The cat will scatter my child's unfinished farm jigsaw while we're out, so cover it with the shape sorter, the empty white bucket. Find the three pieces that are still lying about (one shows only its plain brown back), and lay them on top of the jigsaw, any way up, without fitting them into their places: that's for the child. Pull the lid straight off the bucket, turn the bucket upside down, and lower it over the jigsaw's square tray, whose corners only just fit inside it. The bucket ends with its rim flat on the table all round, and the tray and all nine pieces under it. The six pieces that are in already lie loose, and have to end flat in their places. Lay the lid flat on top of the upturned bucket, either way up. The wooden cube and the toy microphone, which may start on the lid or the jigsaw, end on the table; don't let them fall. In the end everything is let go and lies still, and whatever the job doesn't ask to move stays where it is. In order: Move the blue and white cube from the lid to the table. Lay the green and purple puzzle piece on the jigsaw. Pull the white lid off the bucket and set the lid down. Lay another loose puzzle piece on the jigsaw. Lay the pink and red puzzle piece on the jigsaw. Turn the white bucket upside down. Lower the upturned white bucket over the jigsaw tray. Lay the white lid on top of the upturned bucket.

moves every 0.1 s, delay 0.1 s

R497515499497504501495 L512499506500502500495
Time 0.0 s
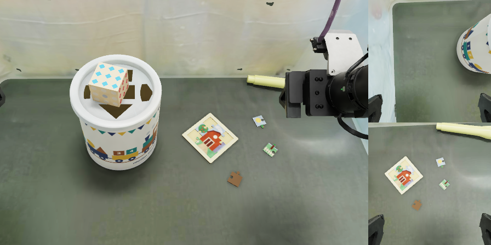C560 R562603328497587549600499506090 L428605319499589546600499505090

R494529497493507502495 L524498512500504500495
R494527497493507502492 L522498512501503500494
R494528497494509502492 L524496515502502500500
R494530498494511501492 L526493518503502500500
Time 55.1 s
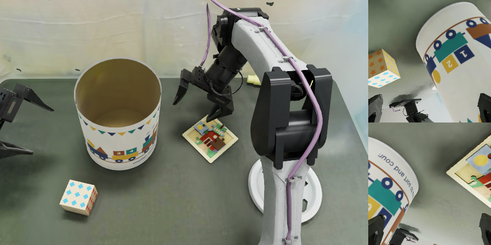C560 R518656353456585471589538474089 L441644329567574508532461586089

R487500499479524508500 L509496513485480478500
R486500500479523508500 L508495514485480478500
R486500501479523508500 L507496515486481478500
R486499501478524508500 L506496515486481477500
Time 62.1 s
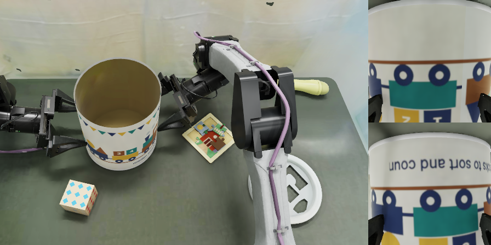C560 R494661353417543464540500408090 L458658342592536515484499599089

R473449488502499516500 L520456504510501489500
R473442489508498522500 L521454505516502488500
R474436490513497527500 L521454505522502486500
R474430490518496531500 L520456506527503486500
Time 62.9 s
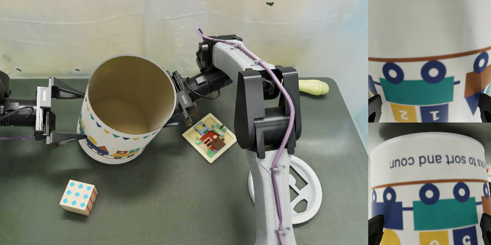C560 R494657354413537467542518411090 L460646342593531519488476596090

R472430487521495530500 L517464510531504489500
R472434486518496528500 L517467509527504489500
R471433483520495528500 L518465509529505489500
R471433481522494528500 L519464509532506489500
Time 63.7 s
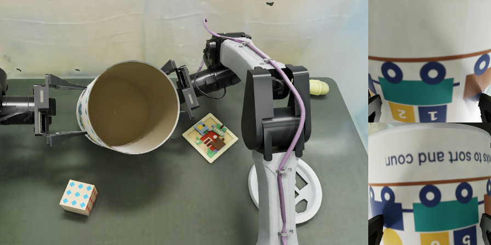C560 R495648355407526473537552423090 L461641342594526523495445584090

R472439479532492526500 L521460505540508491500
R473441478533492525500 L522460504541509491500
R473444479534491525500 L522460504542509492500
R474447478534492524500 L522461504541510492500
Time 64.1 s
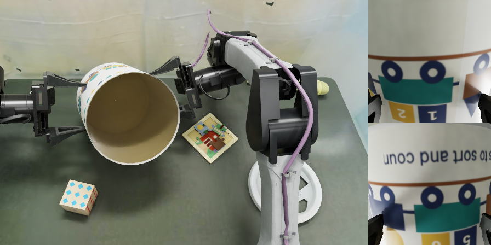C560 R495643355405522476532572439090 L461638342594525525501426567090

R474449478535492523500 L523461503541510492500
R474450478536492522500 L524460502542511492500
R474450479537492522500 L524459501543512492500
R474453480538492522500 L525458500543512493500
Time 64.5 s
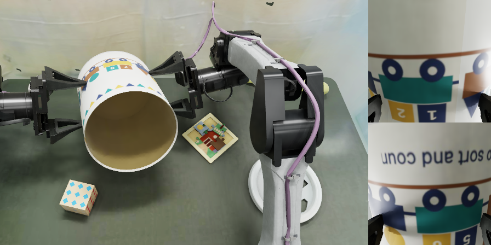C560 R496639354404518478526588460090 L461636342593523528509411545090

R475455480538492521500 L525459498543513493500
R475456481538492521500 L526460497543513494500
R476456481539492521500 L527460496543514494500
R476458481539492520500 L527461495543515494500
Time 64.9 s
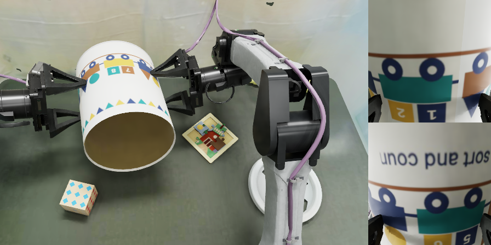C560 R496636353403516480519597487090 L461634343593522530517403519090

R477458481538493520500 L528461494543515494500
R477458481538493520500 L528461493543515494500
R477458483539493520500 L529461492543516495500
R478458484540493520500 L528461492544516495500
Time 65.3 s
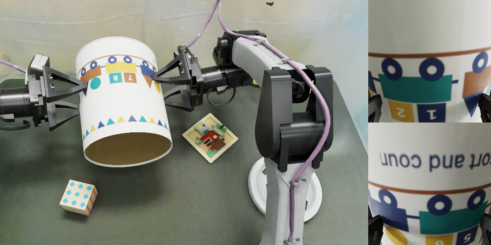C560 R497634352403515481513598514090 L461633343593521531525403492090

R479459485540493520500 L528463493544516496500
R481461486540493519500 L526465493544516496500
R483461488541494519500 L525466493544515497500
R485461488541494518500 L524467492545515497500
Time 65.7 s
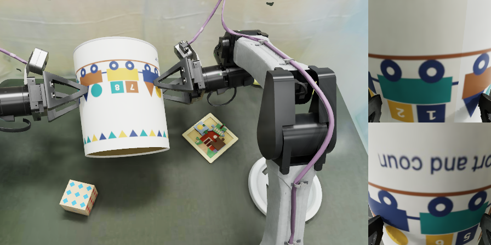C560 R497633352403515481506591542090 L461632343592521532532412466090

R486461489540494518500 L524468492545515498500
R487462490541494517500 L523469492545515498500
R488462491540495517500 L522470493545515499500
R488463492540495516500 L521473492544514500500
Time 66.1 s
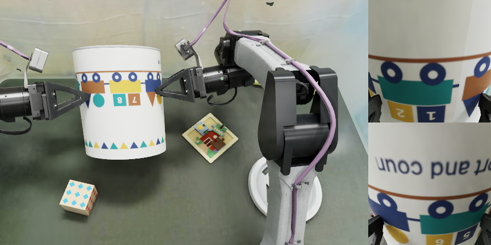C560 R497634351403516482500574567090 L462632342592520533537427442090

R488463492540494516500 L521475492544514501500
R488465493541494516500 L520477492543514502500
R488466494540493515500 L520480494543513504500
R487470495539493515500 L520484494542513507500
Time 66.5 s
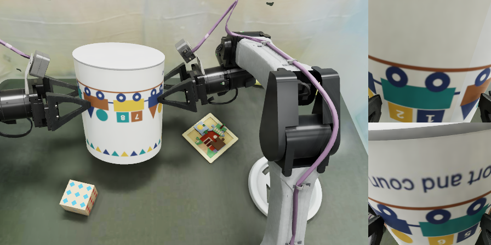C560 R498635351403519482494552585090 L462632342592520534539449424090

R486473496539493514500 L519488494541512510500
R485478497537492513500 L519492496540510514500
R484483497536492513500 L519497496538509516500
R484490496529493512500 L519504497532508514500
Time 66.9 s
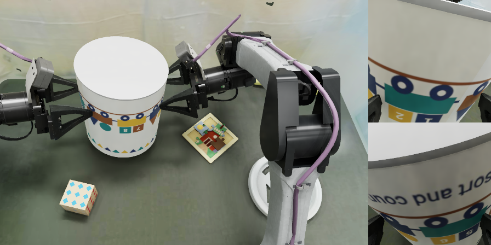C560 R498637351404523482488524596090 L462634341590522536541474413090

R483498496523494512500 L519509501527508512500
R483499495515495511500 L518510502522509507500
R483497495510495511500 L517507503519509504500
R482494495507496511500 L517504504518510501500
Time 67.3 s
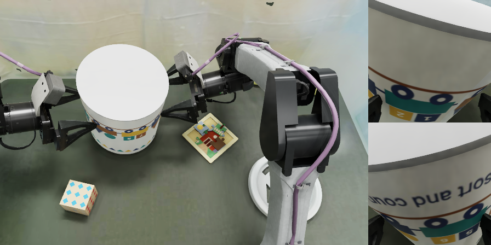C560 R499643352405526483484507599090 L463641340587529539544490411090

R482495493505496511500 L517506503515510499500
R491497495504499509500 L509507500512506500500
R499498497502501507500 L503508496508503500500
R505499498501502504500 L499509494505500500500
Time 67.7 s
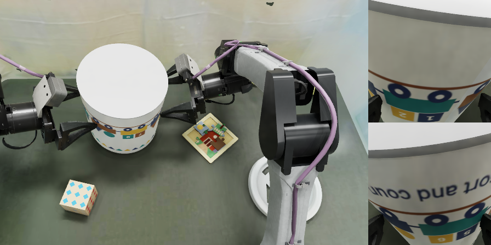C560 R499644353404523485484501599090 L462643341587529541543499410090

R505497499501502502500 L500507494503501499500
R508495503503503502500 L498506494502500499500
R510495504504504501500 L498504495502499500500
R512493506504504501500 L496504496503499501500
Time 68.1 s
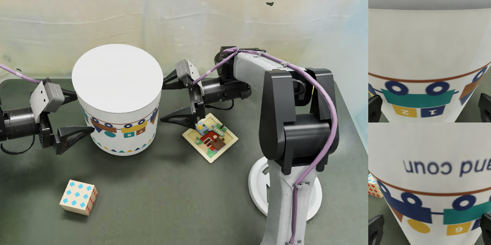C560 R499647351404522485485503599090 L460645340585529543546498411090

R512491507505504500500 L496503497503498501500
R510488507505504500500 L496501499504499501500
R509488506505503500500 L495500499504498502500
R510488505505503500500 L495500500504498502500
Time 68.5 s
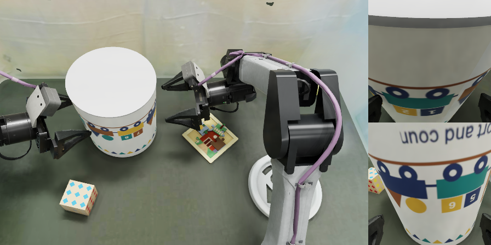C560 R502649353404523488489504599090 L458646339584530545548497412090

R508487505506503500500 L495502500504498502500
R506486503506502501500 L495503501503499502500
R503485502505501501500 L496503502503499502500
R502484502505501501500 L496502503503499502500
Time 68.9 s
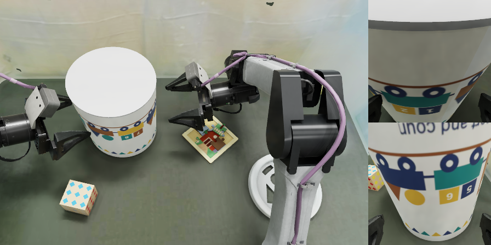C560 R504650353404525490490504599090 L458646338584530546549497413090

R502484503505501501500 L497502503503499502500
R502484503505501502500 L497502503503499502500
R501486502505501502500 L497502503503499502500
R501491502503501501500 L497503502503499501500
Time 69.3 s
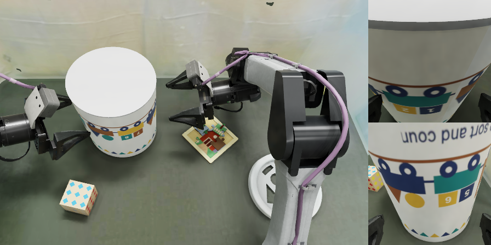C560 R504648354404525491491501600090 L458646338584530546549498413090

R500496500 L498503501
L499502501
hold
hold
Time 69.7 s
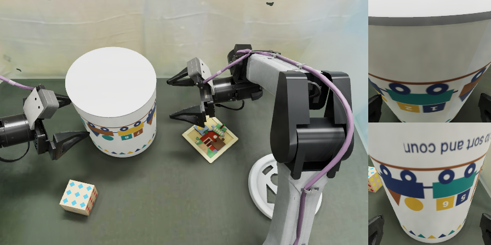C560 R505646354403525492491499600090 L457646338583529548549501413090

hold
L500502500
L500502500
L500502500
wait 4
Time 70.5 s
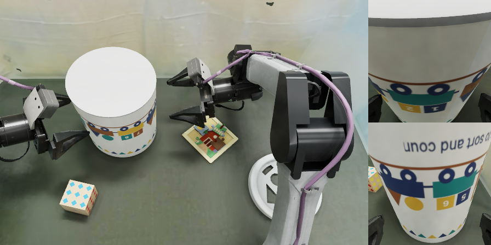C560 R505646354403525492492500600090 L457646339583529548549501413090

hold
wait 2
R490501499502499497500 L500503502500501500500
R479502499503497493500 L500506505500503500500
R471502499505497490500 L500508508501504501500
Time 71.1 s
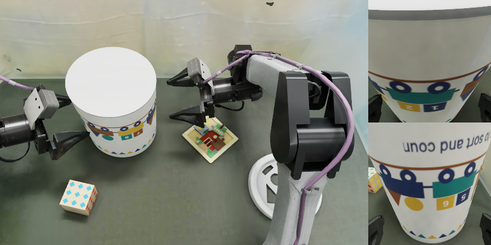C560 R504646354403525492492500600090 L457647339583529547549500413090

R466504499507496487500 L500506510503504501500
R474506500505498488500 L504500508505504501500
R483507503504500491500 L508496506504503500500
R485505499501499496500 L514489504506506499500
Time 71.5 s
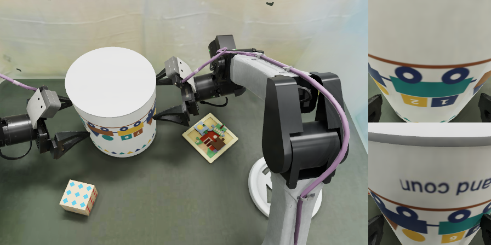C560 R495645352406531488487497599090 L457651341584530545548498412090

R481501492500496499500 L519485502507508497500
R482490492501496501500 L517477501508508496500
R483480492502496503500 L515468501509508496500
R485474491503496503500 L516461501510508496500
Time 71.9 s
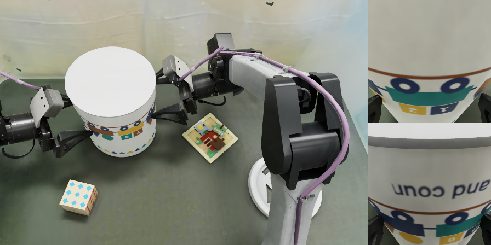C560 R494645353406532489488498599090 L458651341584530545547498412090

R487468491504496503500 L518455501510509497500
R496463488504498502500 L526449501510512498500
R504459486504501502500 L535444503511516498500
R513463484505504501500 L545446504511519499500
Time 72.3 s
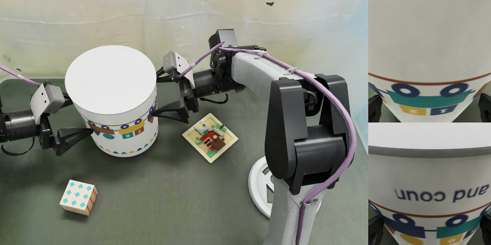C560 R495641352407535491490499600090 L460648341585532542546496411090

R519470481504505500500 L551451502510521499500
R519479482503505500500 L552458500510521499500
R518485483502505499500 L551462501510521499500
R519488484502506498500 L553466500509521498500
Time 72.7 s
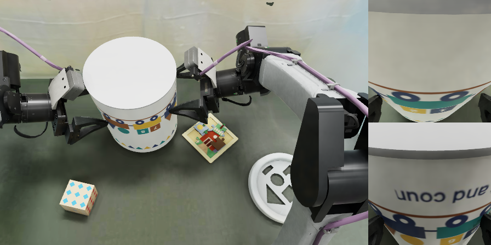C560 R506634350408539504503497600090 L470642343588536531535497406090

R520488484502507498500 L556467500508522498500
R520486485503507498500 L558466500508522498500
R520485487503507498500 L558465500508522497500
R520485488503506498500 L559465499508522496500
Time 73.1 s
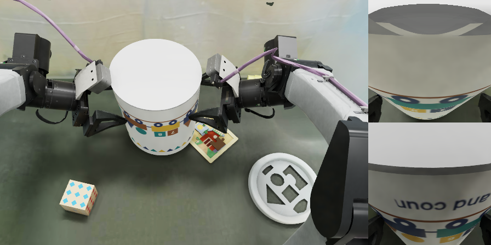C560 R518633346412545517517497598090 L481640345589543518521498402090

R520487487502506498500 L561465497507522495500
R520488487501507498500 L562465495506523495500
R520489487501507498500 L563464493506523495500
R520488488501507498500 L563463492506522494500
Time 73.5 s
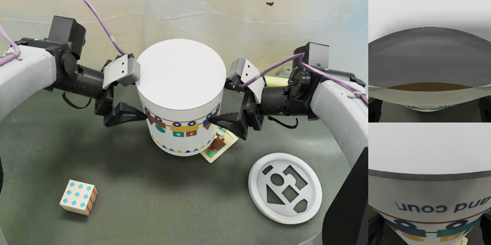C560 R530632343419550529531496595090 L493640347587549505507498400090

R519488489501506498500 L564463490506522494500
R518489489500506498500 L564463488505522493500
R518490490500506499500 L564463487504522493500
R512490491501504499500 L559464484504520492500
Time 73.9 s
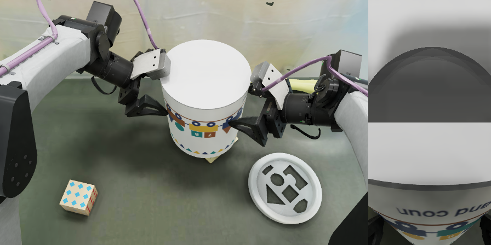C560 R542630341427556539545496589090 L505638350583555494493499400090

R507490492501502500500 L554464482503518491500
R497495494503498505500 L541470480502515486500
R492500496506495509500 L533476481501512482500
R488504498508494512500 L528481481501511478500
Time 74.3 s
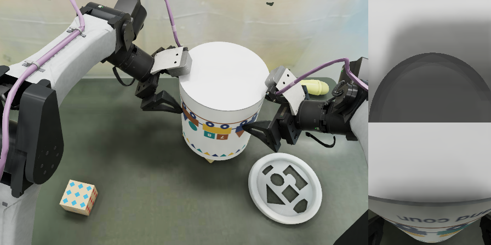C560 R548631338433560543553498585090 L513638351580558487485499401090

R487502501511493514500 L526482483501510475500
R487498505514493515500 L525480488502509473500
R488496507516492516500 L524476491503508471500
R488496508517492517500 L523474492503508470500
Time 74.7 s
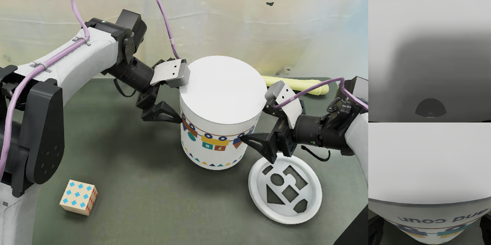C560 R549638335430556544554501584090 L513645348583554484483496401090

R488497508516492517500 L522474492502508470500
R488498507515493516500 L521476491502509472500
R488499506514493515500 L520480490501509474500
R488499505513493514500 L519483488500509476500
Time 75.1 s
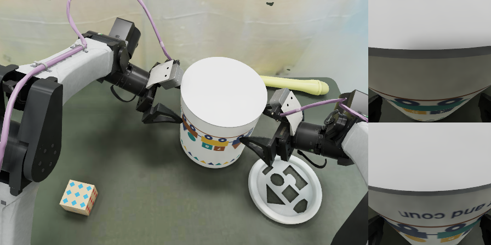C560 R549640336425544548554499584090 L514646350590541484483500401090

R488499504512493513500 L519485486499509477500
R488499503510493512500 L519487486499509480500
R489501502509494510500 L519488486499509482500
R489503501507494508500 L519490485499508485500
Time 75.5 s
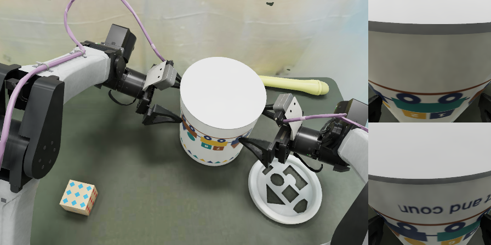C560 R549641337421534551553497585090 L514646350594530484483502402090

R489505501505494506500 L519492485500508487500
R489506501504494505500 L518494485500508489500
R490508500502495504500 L519495485500508491500
R493514500500497500500 L513503489499505496500
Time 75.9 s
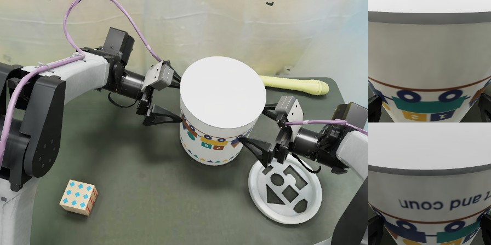C560 R549641338419528551552496585090 L514646351596524484483502402090

R496519500497498497500 L509510492499503499500
R497519500496498496500 L508512493
R502519497496501496500 L502512495499500500500
R507519495495503496500 L497512496499498501500
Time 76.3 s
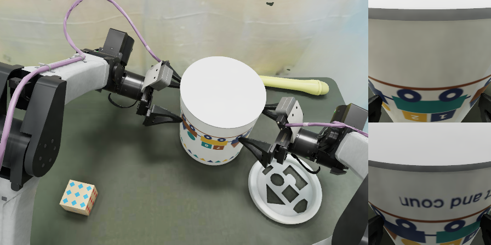C560 R549642338419527552552494585090 L514647351596522484483503402090

R510518494495504496500 L493510497499497501500
R511515494496504496500 L491503500499497501500
R511512496497504496500 L492497503502497501500
R510510496498503496500 L490494505503496500500
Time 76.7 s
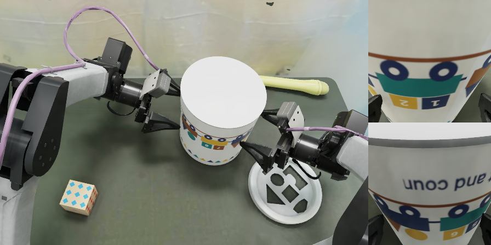C560 R551644336420528553555497584090 L513651349596523485484499401090

R510509497499503495500 L489494504503496500500
R510508497499503495500 L490491504503496500500
R509508497499503495500 L492487505504496500500
R506508498499502495500 L495485503505497500500
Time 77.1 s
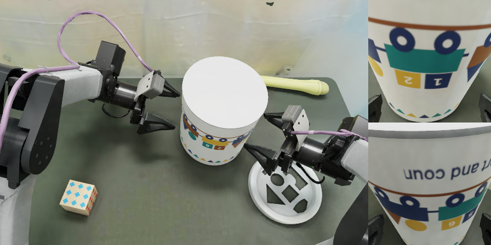C560 R553644335422528556558497582090 L510654350596524488488497401090

R504508499499501495500 L498484502505499500500
R502508500499500496500 L499484502505499500500
R503508500499500496500 L499485502505500500500
R503508500499500496500 L499485502505500500500
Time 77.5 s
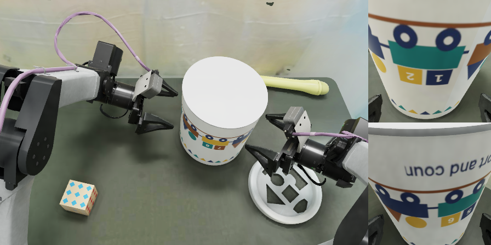C560 R554644334423528557558497581090 L509654350597524490490497401090

R503508500498500496500 L500486502504500499500
R502507500498500496500 L500490502503500499500
R502505501498500497500 L500495501
R502503502
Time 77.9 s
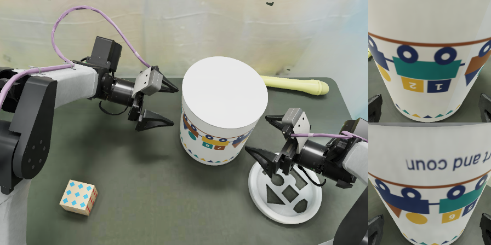C560 R554646334423531556558496581090 L509650351597524490490501401090

R501502502
R501500502
R501499502
R500498502
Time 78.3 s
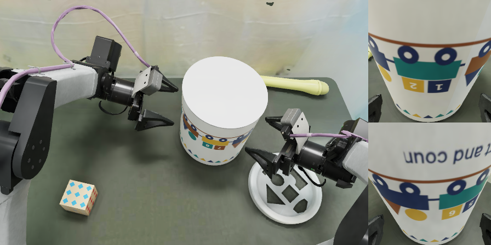C560 R554647334424533556558496581090 L509650351597524491490501400090

hold
hold
hold
R506502494496503503460 L487498503500498500460
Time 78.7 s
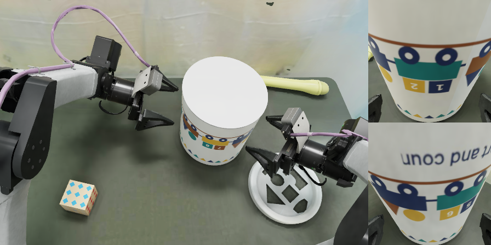C560 R555646334424533556558496581090 L509650351597524491490502401090

R513504488492506505460 L474497507500496501460
R513506486486509509460 L471491514499495502460
R509506486482510510460 L476486518499495503460
R502506487481510511460 L495481522499497505460
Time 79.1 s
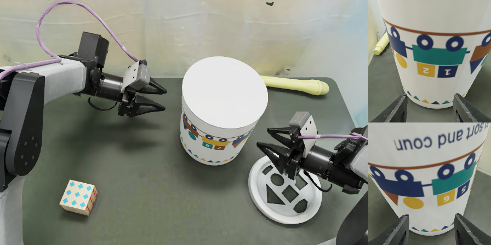C560 R559647332426533559564504577032 L501648355597524496496503400033

R499508487479511511478 L508483524497498507478
R498507488482510510500 L512491520495498507500
R498507491482511509500 L522501513491498507500
R499508493482512510500 L530513507487498508500
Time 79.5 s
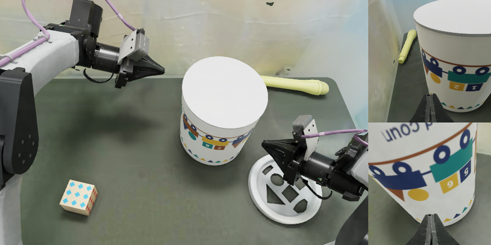C560 R559649329428536559569524569000 L501635365596527502499512401000

R498510493480514511500 L538517501487499507500
R498510493479514511500 L542514497489500507500
R496509495479515511500 L530516497491499505500
R495507497479516510500 L516516501493499504500
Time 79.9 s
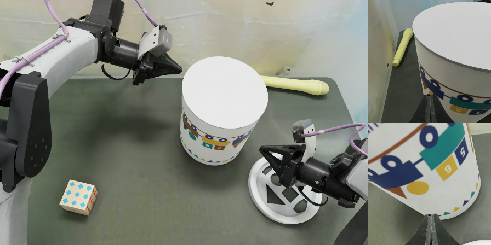C560 R558652327431540561572543554000 L512634364595532499498505400000

R494512501478516510500 L506516504495498503500
R494516506478516511500 L502515505496498502500
R495528512478514512500 L502516504496499502500
R496538515479513512500 L502516503497499502500
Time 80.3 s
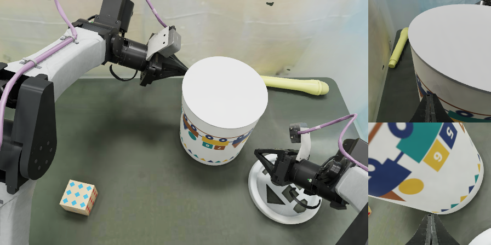C560 R556655327435546561572561533000 L514634364594533499498502400000

R498533514484510509500 L502515503497499502500
R495529515488508506500 L501512501
R492524519492506504500 L501506501
R493518515495504503500 L501502500
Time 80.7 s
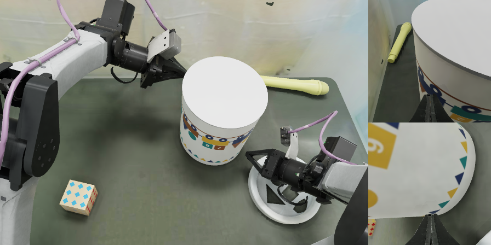C560 R553666331434549557567573514000 L514637365594535499499500400000

R496511510497504501500 L503501497
R500502507501503499500 L506501495
R498500506 L510497490500502499500
R496500504 L514493485499503499500
